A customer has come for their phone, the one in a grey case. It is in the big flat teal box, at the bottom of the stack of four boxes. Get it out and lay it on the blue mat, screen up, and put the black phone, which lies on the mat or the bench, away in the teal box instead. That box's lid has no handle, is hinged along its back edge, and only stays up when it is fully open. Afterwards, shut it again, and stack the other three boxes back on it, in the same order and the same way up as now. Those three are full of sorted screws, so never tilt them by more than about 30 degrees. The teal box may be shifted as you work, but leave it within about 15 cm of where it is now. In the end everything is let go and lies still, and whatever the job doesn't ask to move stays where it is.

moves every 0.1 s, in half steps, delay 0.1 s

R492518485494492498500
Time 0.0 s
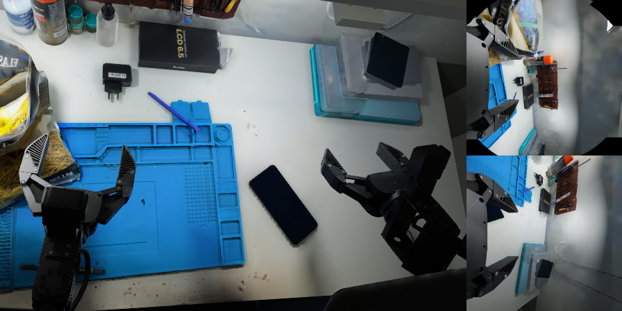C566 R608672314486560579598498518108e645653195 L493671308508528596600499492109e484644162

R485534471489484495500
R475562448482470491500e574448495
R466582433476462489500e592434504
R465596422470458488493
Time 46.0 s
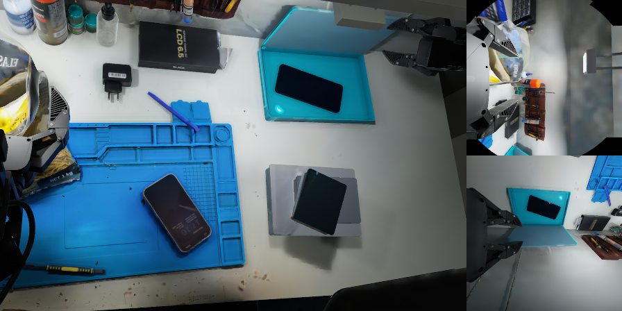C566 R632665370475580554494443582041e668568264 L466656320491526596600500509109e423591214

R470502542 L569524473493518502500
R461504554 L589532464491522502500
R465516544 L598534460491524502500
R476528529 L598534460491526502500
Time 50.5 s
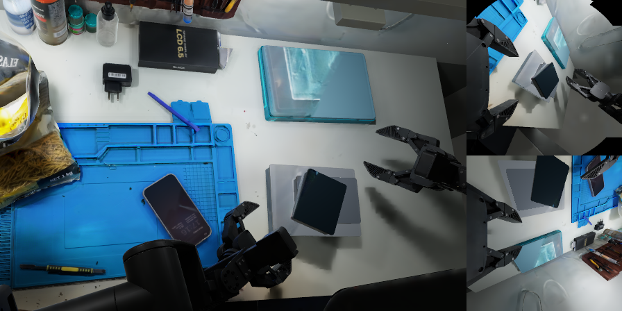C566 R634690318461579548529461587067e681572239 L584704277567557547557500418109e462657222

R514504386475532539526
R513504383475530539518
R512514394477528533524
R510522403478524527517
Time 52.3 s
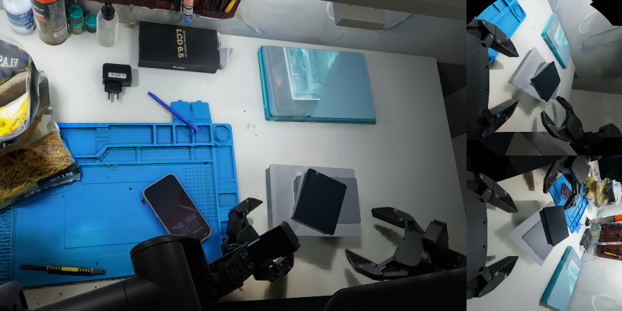C566 R629712282446571545564500577108e685588231 L588710281568557547557500418106e466659224

R466512520 L528518520
R476502512500500500492 L520506512500500500492
R486498507500500500492 L509504506500500500493
R492496506502500501485 L505500504500500500486
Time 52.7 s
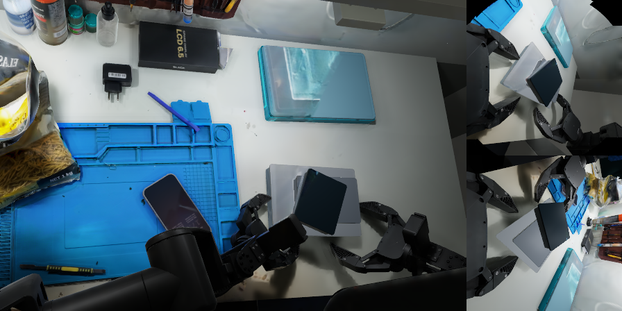C566 R623715285446571545564500577106e685594230 L592713284567558546557500418096e472661226

R493498502502500501488 L506498502500500500488
R488496499499498502488 L507498498500500500488
R483494495499498504491 L506496493499502498491
R481486495498498506493 L508488492499502498492
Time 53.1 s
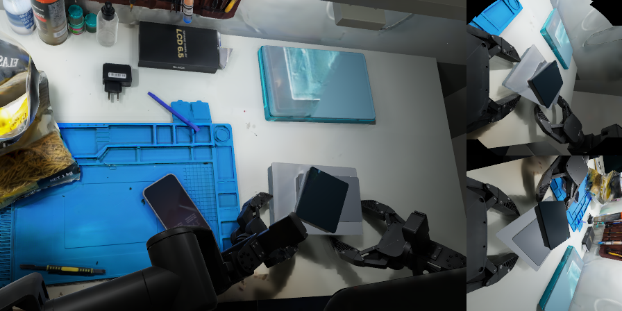C566 R625716286448572546565498576097e685593230 L592713285566558548558501418088e472661226

R479478492498498506494 L508480492499502498493
R479460494500496506494 L510460494499502498493
R476444498500496506505 L509444496499502496495
R478430498 L513424499
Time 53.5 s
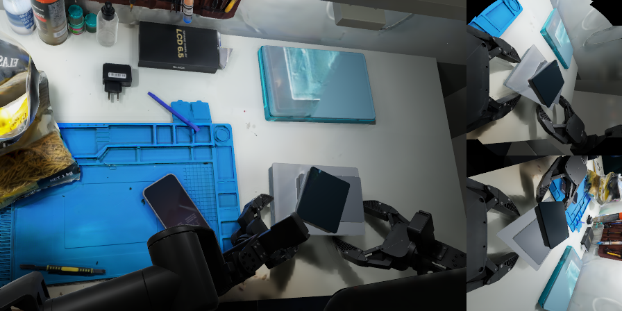C566 R625712285448572545565499576095e685589231 L591711284566559547557501418085e472661227

R478424498 L513418499
R478448496 L515440500502502494506e511504497
R478476496 L515468498e510504492
R477490494 L514484495
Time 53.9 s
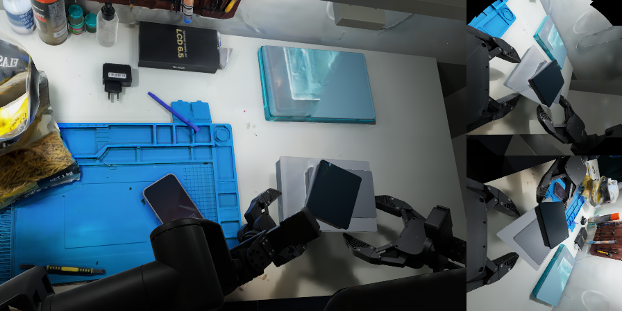C566 R625702286448572546565498576095e684579234 L591701285566559547557501418085e472661227

R476490496 L514482495
R476490496 L514482495
R478490496 L513482497
R478490496 L513482497
R478490496 L513482497
R478490496 L514482495
R478490496 L514482495
R478490496 L513482497
R478490496 L513482497
R478490496 L513482497
R479490517 L514484516
R481490538500496506500 L517484538501500496500
R484488574503496505500 L520482572
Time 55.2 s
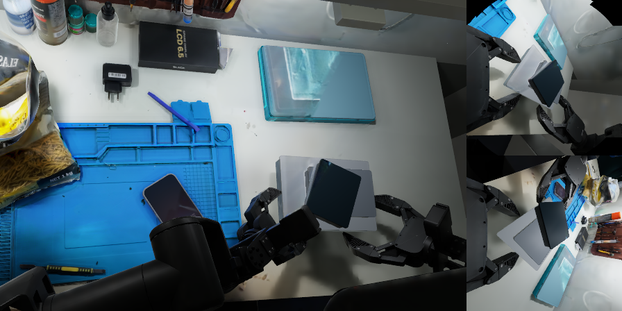C566 R626702287448573545565499576095e684579234 L591702287566559547557501418085e473661228

R485488595503494505500 L520482593501498496500
R485484610505494505500 L519478607502496494500
R485484610504494507500 L519478607502498494500
R485484610502494507500 L521478607504498495500
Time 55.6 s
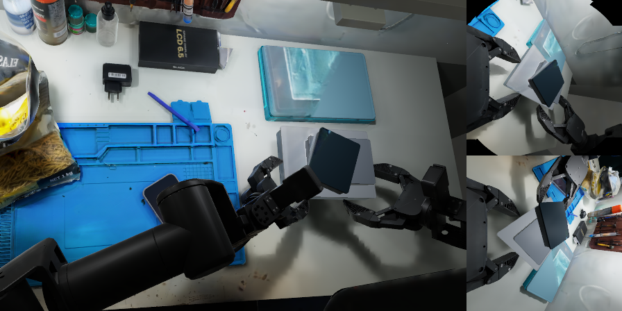C566 R627703305447573543563499578094e684586234 L593702304565559548559501419085e479660237

R486482612503496505500 L521478607
R484480612505496505500 L521478607503498497500
R484480612504496507500 L521478607501496496500
R486480614504496507500 L521478607502496494500
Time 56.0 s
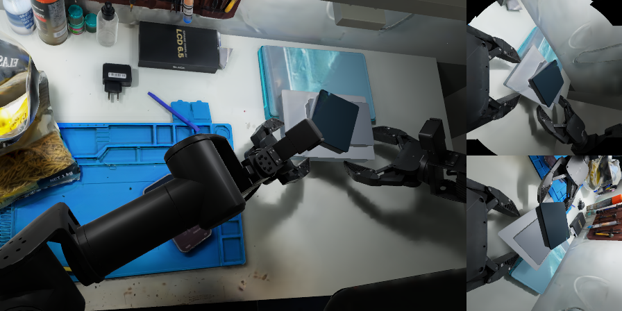C566 R629703326447574542561499579093e683603233 L594702324564560549560500420085e485657248

R484480614504496507500 L521476607504498495500
R484480614504496507500 L519480605
R484482612504496507500 L520482603503498497500
R480494573504496507500 L516492564
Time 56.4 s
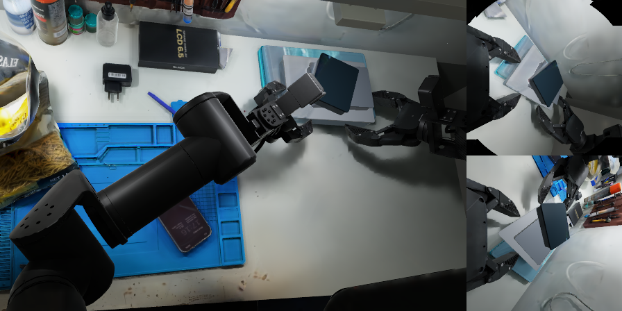C566 R631703347446573541560499580092e676621239 L596702345563559550562500422084e493652258

R478504535502498507500 L515500529
R479514507 L515508504e502488515
R481512501 L515508498e498488514
R477506500501496504500 L513502497
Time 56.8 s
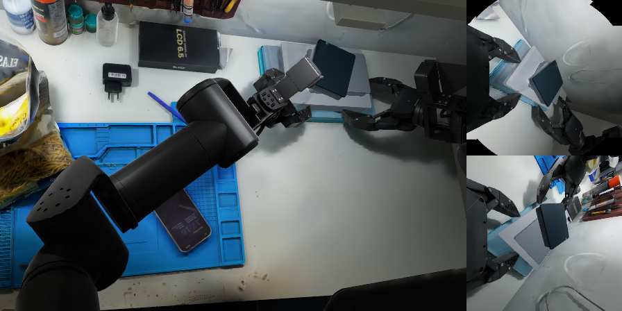C566 R631705354445572542560500580092e671627245 L597704352563558551563500423084e496649263

R476504498501494504500 L512502495
R481498501501494504514 L505498495501502498514
R487496503501496504511 L501498496500502500511
R497496503501498502513 L493498496500502500513e481490509
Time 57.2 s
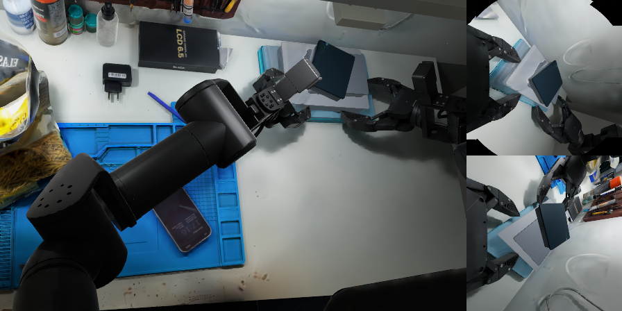C566 R630707354444571541559500581098e670628245 L597705352563558551563501422089e496648263

R514498502500500500507 L482496497500500500507e473490509
R512498501 L481498503
R506496502 L493498502
R501496502
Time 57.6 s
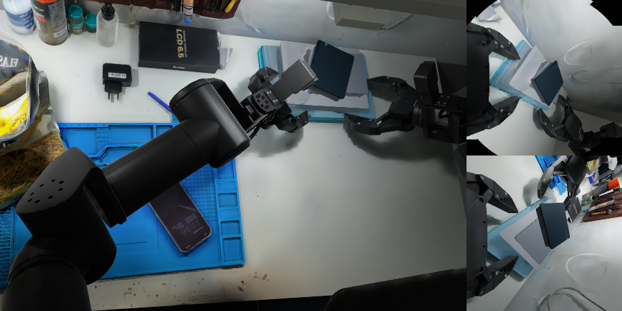C566 R631707354443571541559500581107e670629246 L595705351564558551562500422099e493647264

hold
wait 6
R515480492 L489478489500500500505
R528460483 L477458477500500500505
R537438464 L473436462501500498509
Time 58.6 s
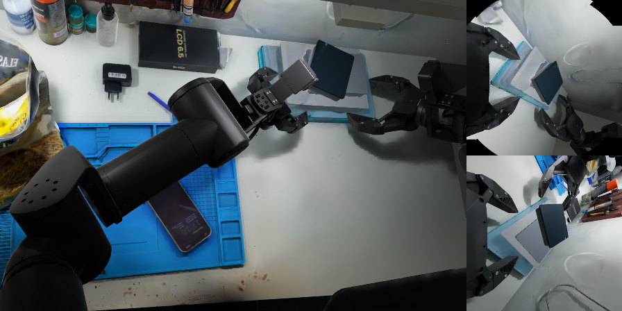C566 R633704354443571541559500581107e672626244 L593702349563558551562500422100e490647264

R533430449 L477426448501500498507
R537428433 L481420433501500498505
R536432423 L483420425
R538438415 L482422421
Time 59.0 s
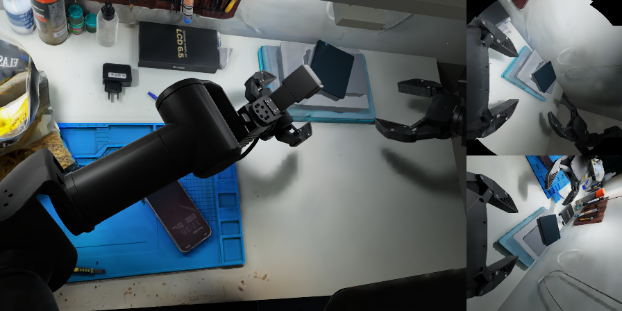C566 R640688344442570543560500580107e681608237 L588688338563558551563500422108e480648260

R537442410 L482422422
R528482435493496494500 L490452454
R518514463493498494500 L497482487
R501514488 L496502501
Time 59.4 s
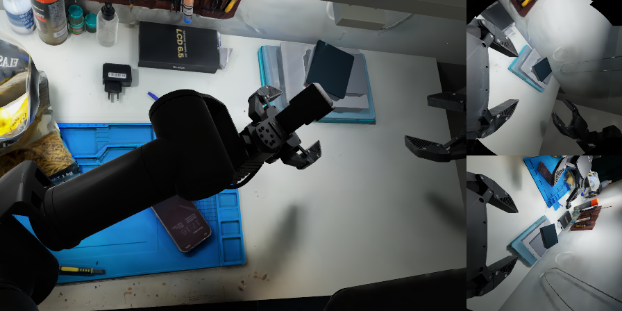C566 R645677333443570542558499581107e682577238 L586677326564557551562500422108e475649256

R499504498
R499504498
R499504498
hold
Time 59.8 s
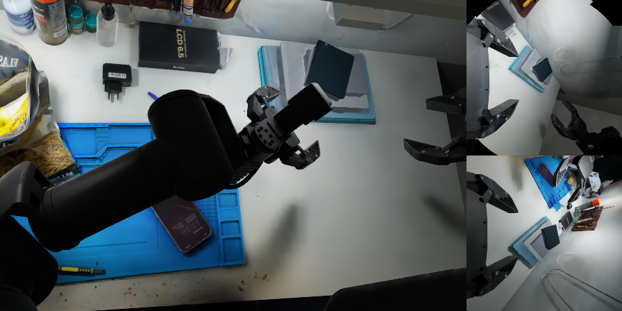C566 R646678332443571542558499581107e682577238 L585677326564558551562500422108e475649256

hold
hold
hold
hold
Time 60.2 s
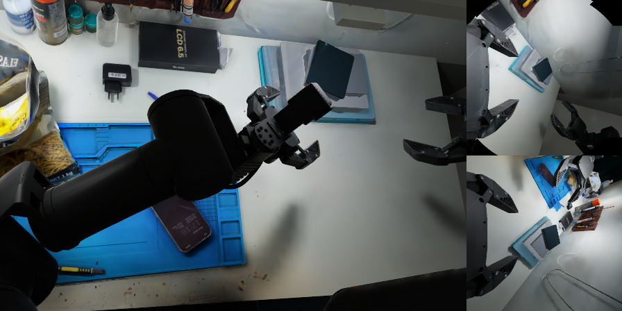C566 R645678332443571541558500581107e682577238 L585677326564558551563500422108e475649256

hold
hold
hold
hold
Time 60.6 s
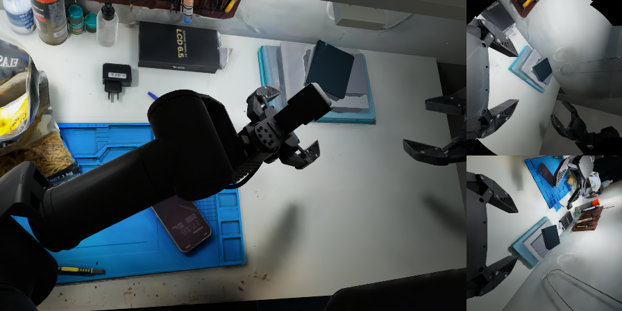C566 R645678332443571541558500581107e682577238 L585677326564558551563500422108e475649256

hold
hold
hold
hold
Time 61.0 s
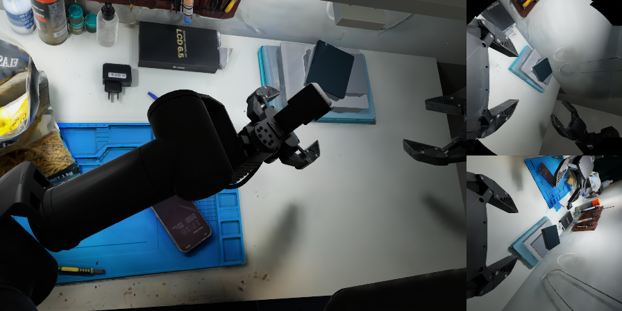C566 R645678332443571541558500581107e682577238 L585677326564558551563500422108e475649256

done
